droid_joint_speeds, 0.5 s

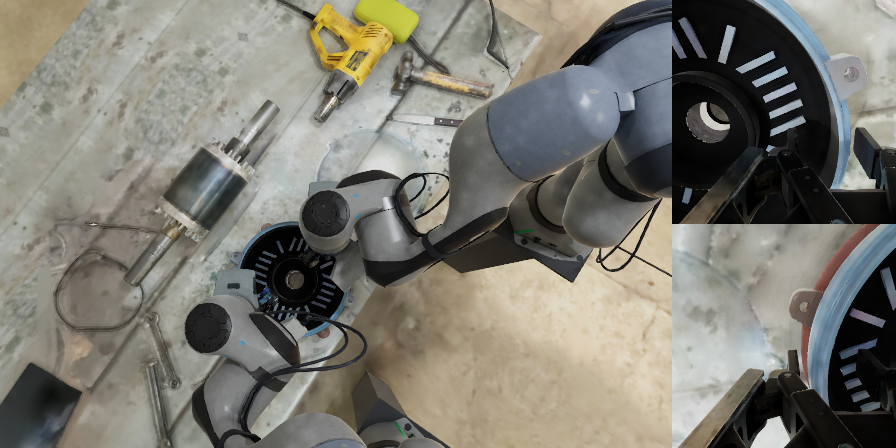R joints 5 9 38 -137 -10 144 60, 358 18 97, -1 1 -100, 17 99 1, 49. L joints 11 -7 -25 -153 -9 147 4, 397 231 99, -2 -3 -100, 18 98 -4, 48. Camera 279 108 1130, 9 -13 -99, -82 -57 0

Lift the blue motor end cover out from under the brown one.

[0.02, 0.00, -0.02, 0.00, 0.01, 0.00, -0.01, 0.45, 0.03, 0.02, -0.04, 0.01, 0.00, -0.01, -0.01, 0.45]
